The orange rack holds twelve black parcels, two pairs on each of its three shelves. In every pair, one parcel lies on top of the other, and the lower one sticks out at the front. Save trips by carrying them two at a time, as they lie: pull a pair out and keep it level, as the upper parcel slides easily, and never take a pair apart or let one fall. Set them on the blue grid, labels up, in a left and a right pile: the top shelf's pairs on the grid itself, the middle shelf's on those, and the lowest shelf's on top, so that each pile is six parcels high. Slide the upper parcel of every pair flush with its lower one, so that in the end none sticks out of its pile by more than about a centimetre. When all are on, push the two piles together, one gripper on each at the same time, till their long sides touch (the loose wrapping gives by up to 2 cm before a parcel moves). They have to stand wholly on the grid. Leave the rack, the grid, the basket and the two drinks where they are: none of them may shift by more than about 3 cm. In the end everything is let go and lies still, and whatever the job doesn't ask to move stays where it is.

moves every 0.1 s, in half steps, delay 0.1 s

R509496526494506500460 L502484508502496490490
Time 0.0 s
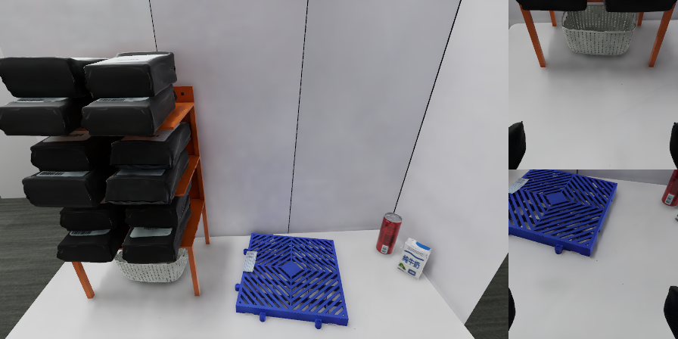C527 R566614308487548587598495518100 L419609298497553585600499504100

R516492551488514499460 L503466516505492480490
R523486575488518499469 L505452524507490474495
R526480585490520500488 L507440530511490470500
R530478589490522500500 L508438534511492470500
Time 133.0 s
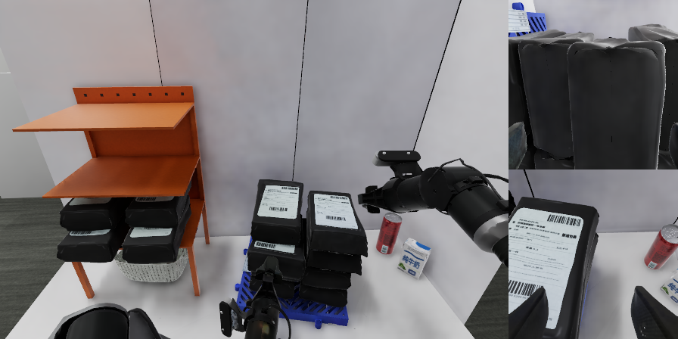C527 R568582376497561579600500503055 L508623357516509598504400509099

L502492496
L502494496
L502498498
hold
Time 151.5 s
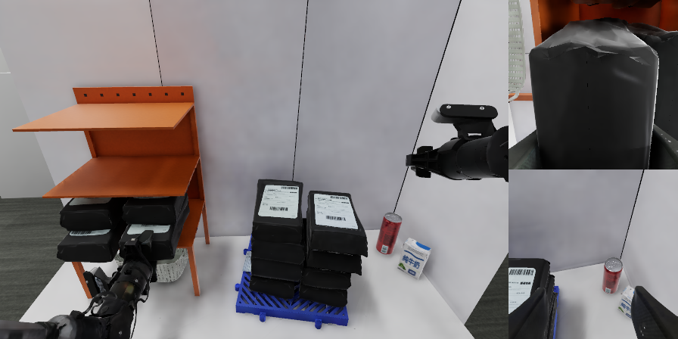C527 R587555369514547587599500484055 L436609369497503600500400503062

hold
hold
hold
hold
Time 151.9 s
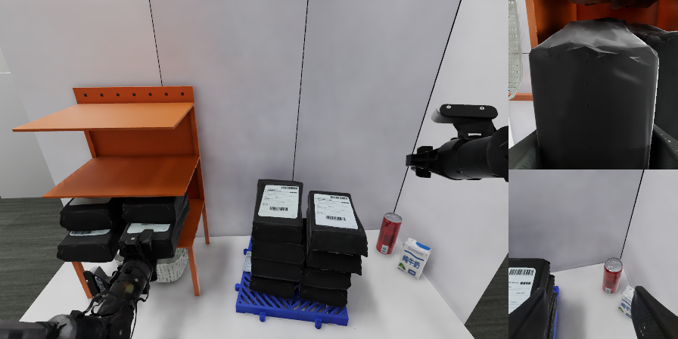C527 R587555369514547587599500484055 L436608369497502600500400502062

hold
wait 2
L501500482
L502500464
L506502448498504502490
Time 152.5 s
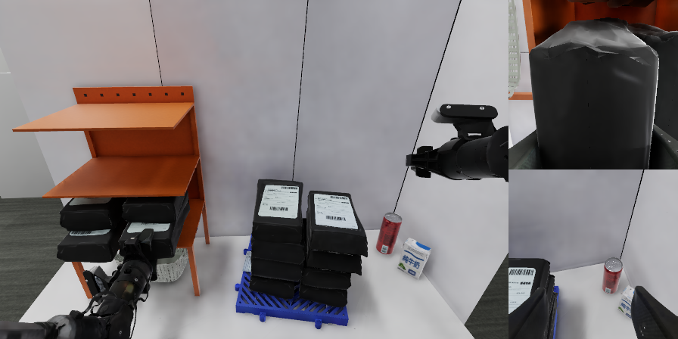C527 R587555369514547587599500484055 L436607367498501600499400501062

L507508442496506502490
L513512431496512502490
L518514421496516502490
L515514437496512504490
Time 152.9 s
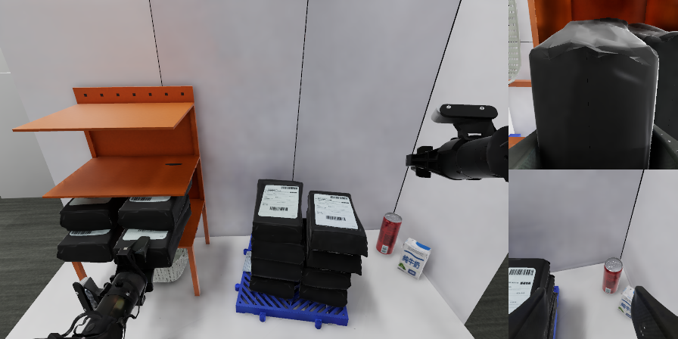C527 R587555369514547587599500484055 L438606358503500600499400500062

L517516435496516504490
L519516429496520504490
L519518435494520502490
L525520431496524504490
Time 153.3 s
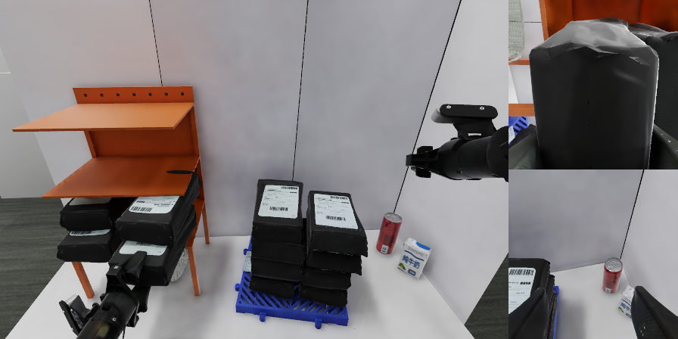C527 R587555369514547587599500484055 L441606346514499599498400500062

L533520425496530504490
L527520443496524504490
L528520449496524506490
L530520447496526506490
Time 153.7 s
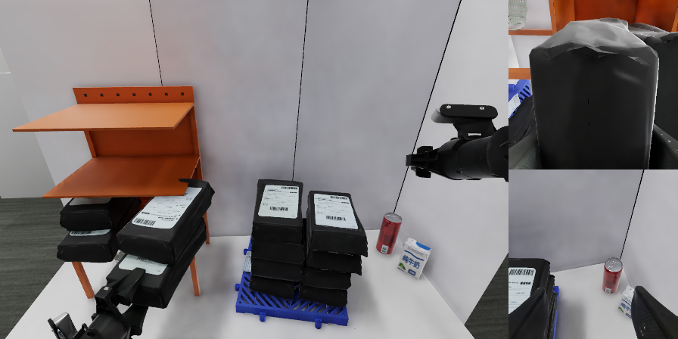C527 R587555369514547587599500484055 L445606336527499596497400499062

L535518446496528506490
L536516452498528508490
L536514460496526508490
L536510464496524508490
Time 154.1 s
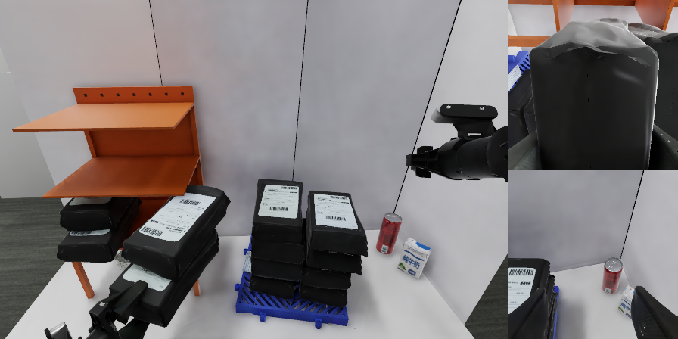C527 R587555369514547587599500484055 L450606329540498592497400499062

L533508469496522508490
L533504473496520508490
L533498477496520506490
L535490478498520506490
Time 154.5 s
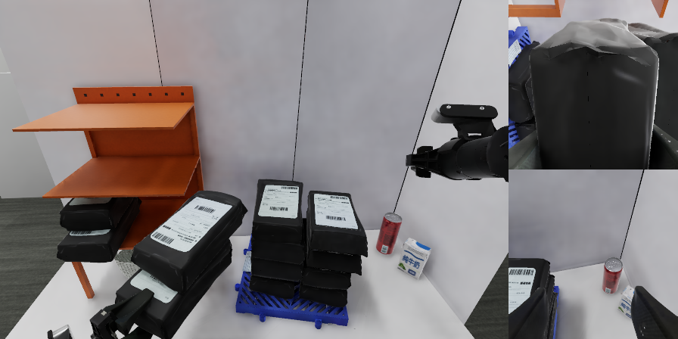C527 R587555369514547587599500484055 L454605325549499587498400500062

L535482480498518504490
L537478482498518504490
L539470484498518504490
L541466486496518502490
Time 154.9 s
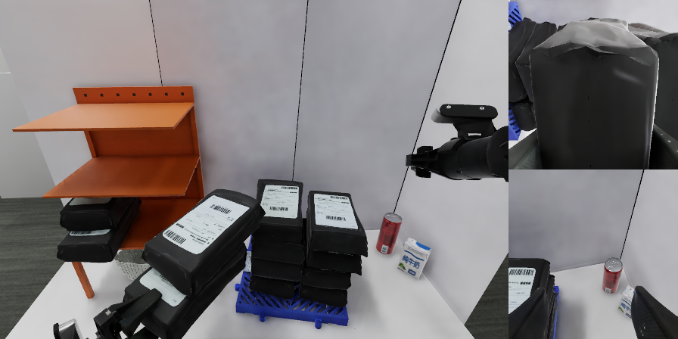C527 R587555369514547587599500484055 L460601322557499582499400499062

L549450488496518502490
L554438492496520502490
L566424501496518504490
L576418509496518504490
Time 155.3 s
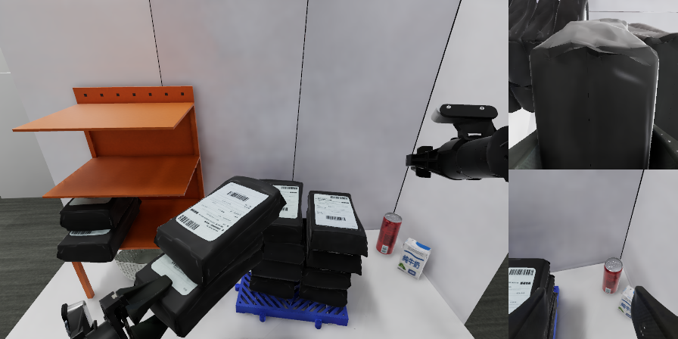C527 R587555369514547587599500484055 L468587320566496575496400498062

L591426528496514508490
L600440545494510508490
L596464550492506508490
L588482550492502508490
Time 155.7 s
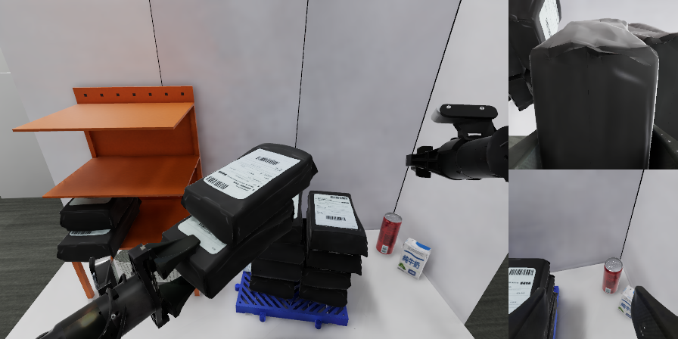C527 R587555369514547587599500484055 L480573326569496572497400497062

L582498550492500508490
L559502533494500506490
L556504537494498506490
L562504545496496504490
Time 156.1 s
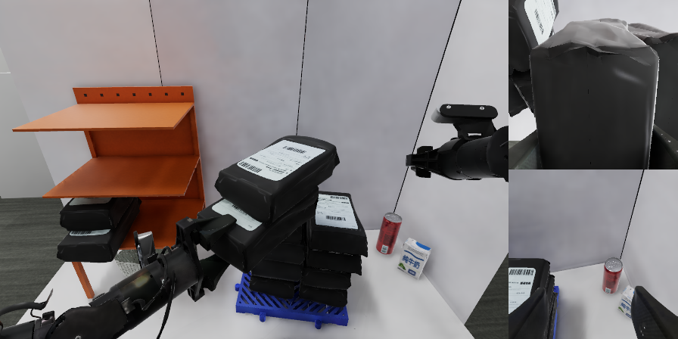C527 R587555369514547587599500484055 L491571334568500573500400500062

L572504553496494504490
L576508553496492504490
L576512553496492504490
L570514549496492504490
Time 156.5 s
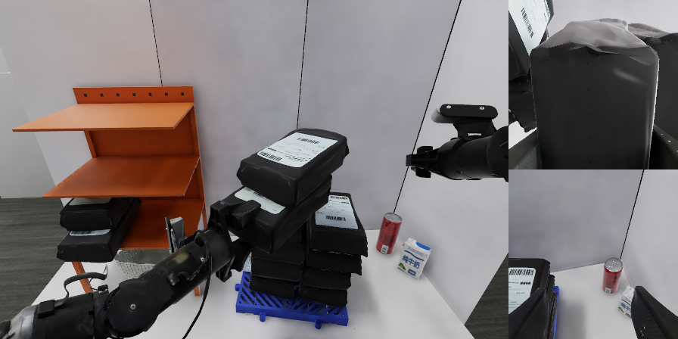C527 R587555369514547587599500484055 L501570343565501576500400501062

L570518547496492504490
L574520547496490504490
L560520535496492502490
L563522533496490502490
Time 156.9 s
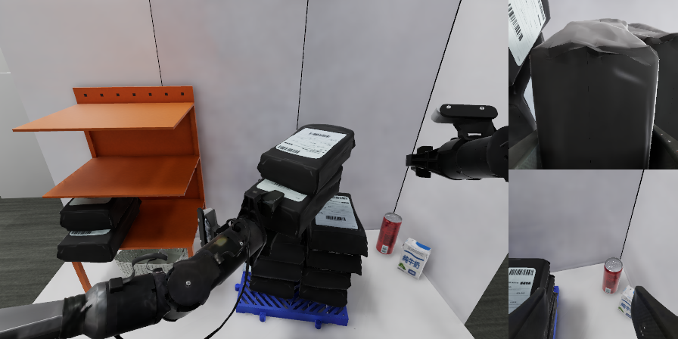C527 R587555369514547587599500484055 L513571353558501581501400501062

L568524535498490502490
L559520527498492502490
L565526527498490504490
L573528529498486504490
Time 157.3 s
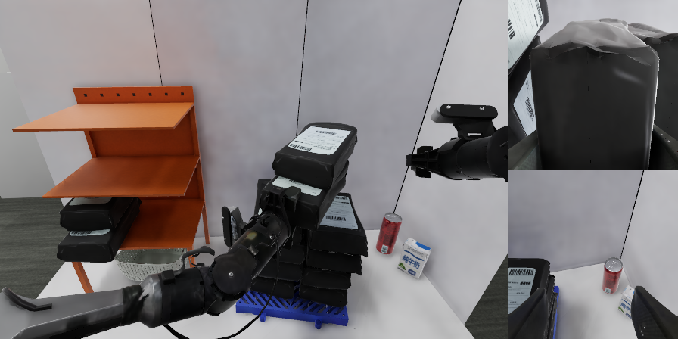C527 R587555369514547587599500484055 L520573358552500585500400501062

L569528525500488504490
L573536517500484504490
L577540514500480504490
L578538512500478504490
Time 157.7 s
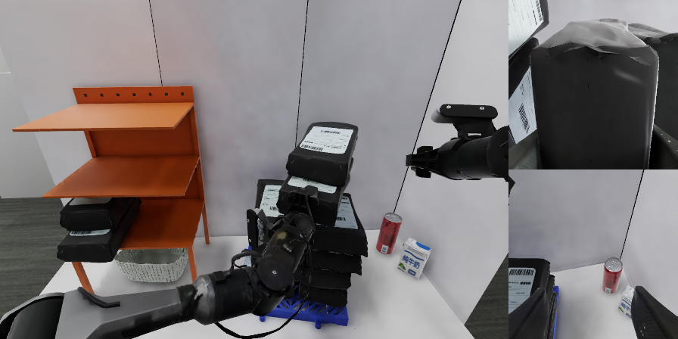C527 R587555369514547587599500484055 L531576365540498592499400499062

L570542503498480504490
L560540499496484506490
L550534494496488506490
L546530492496492506490
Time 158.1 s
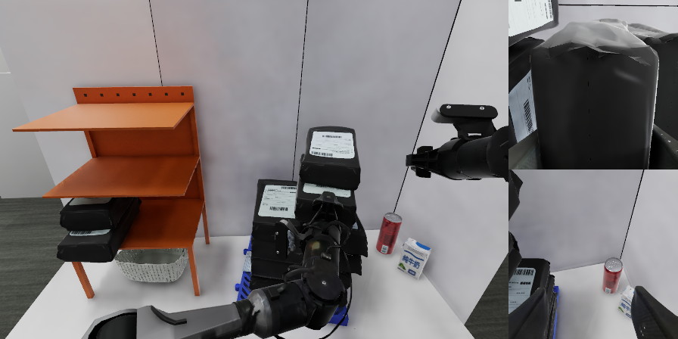C527 R587555369514547587599500484055 L539581367525499597499400499062

L542524492498496504490
L535518490
L535518490498504504490
L535518490498504504490
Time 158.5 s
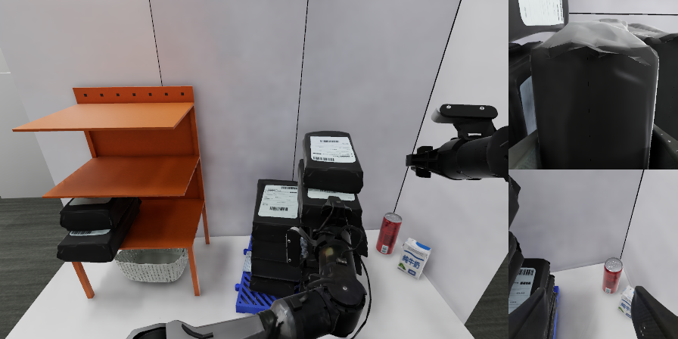C527 R587555369514547587599500484055 L541583367519500598499400500062

L537520488498504504490
L539522488498504506490
L541522488498504506490
L537516490500508506490
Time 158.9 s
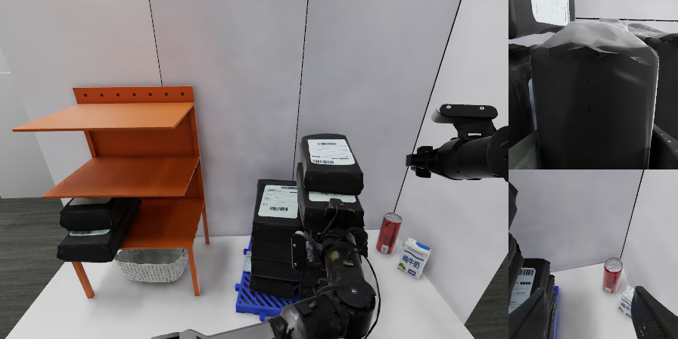C527 R587555369514547587599500484055 L543585367513501599498400502062

L533512489500510506490
L531506489502512504490
L531504489502514504490
L533504489502514504490
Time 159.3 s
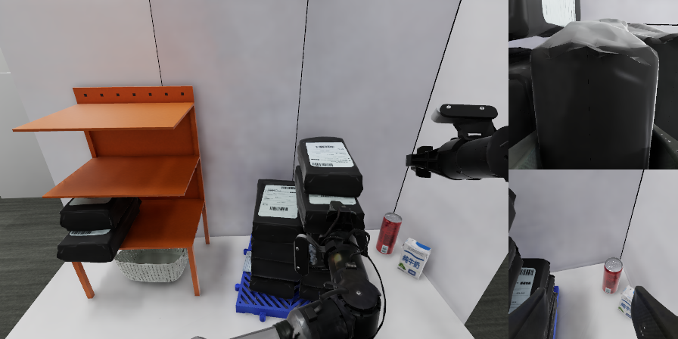C527 R587555369514547587599500484055 L543586367511502599498400503062

L533504489502514504490
L528500491502512504490
L522502493502510504490
L514502497502506502490
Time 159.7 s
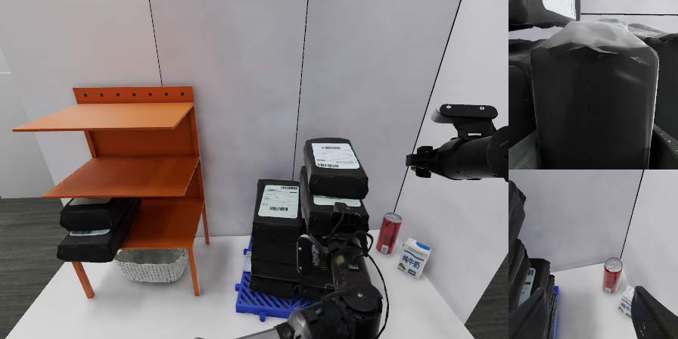C527 R587555369514547587599500484055 L546587366516502599500400502062

L506502500
hold
hold
hold
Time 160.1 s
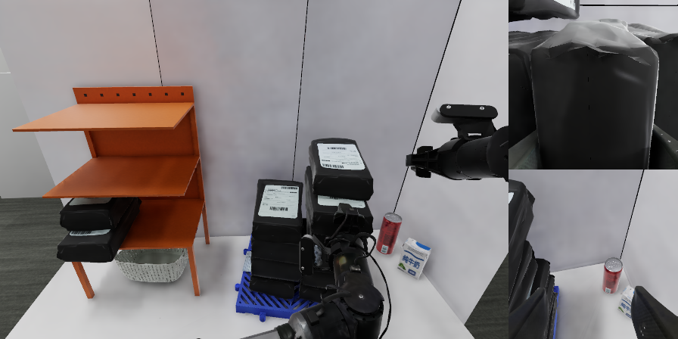C527 R587555369514547587599500484055 L547587365518502598500400502062

hold
L496508502
L492516502
L490518502500502500490
L486508503
L486504503
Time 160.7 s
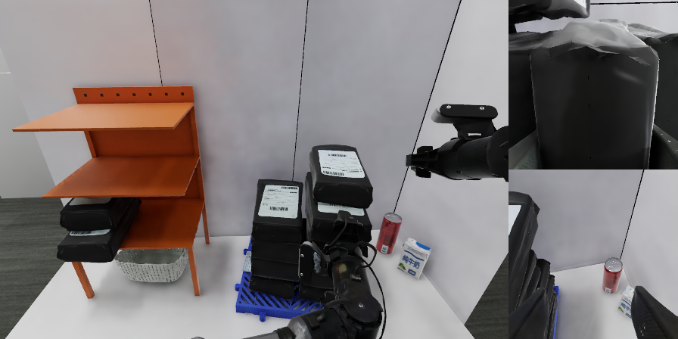C527 R587555369514547587599500484055 L547592365519502598502400502062

L488508505
L490514506500498498524
L490518506500498502524
L490516506498498502535
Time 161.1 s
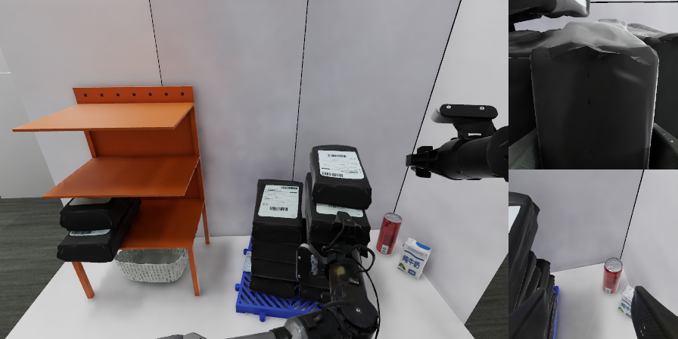C527 R587555369514547587599500484055 L546592365520500598501400500073

L492516508496498502518
L492516508494498500508
L492516508494496500500
L492516506494496500500
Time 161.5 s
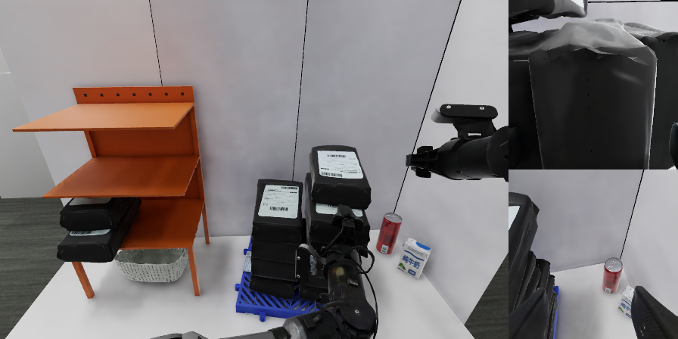C527 R587555369514547587599500484055 L546592365520499598502400499099

L492514506496496500500
L492514496
L493514486
L491510468
L492504454
L496498452
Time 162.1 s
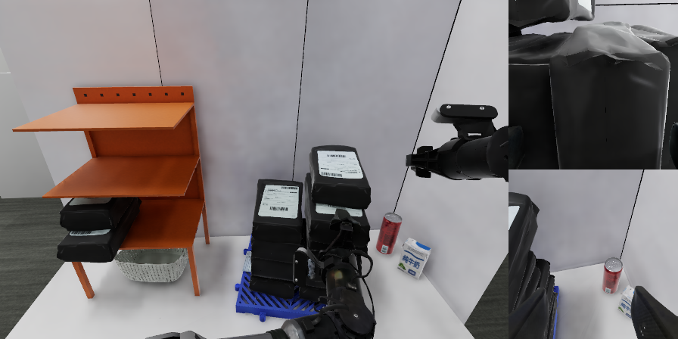C527 R587555369514547587599500484055 L545594363520501598502400501099

L498496456
L496496464
L495496470
L495496474
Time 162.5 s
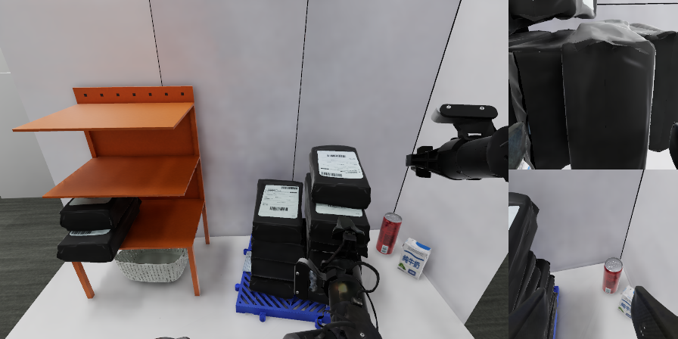C527 R587555369514547587599500484055 L544594356520502598502400502099

L495496476
L497496476
L497496474
L497498478
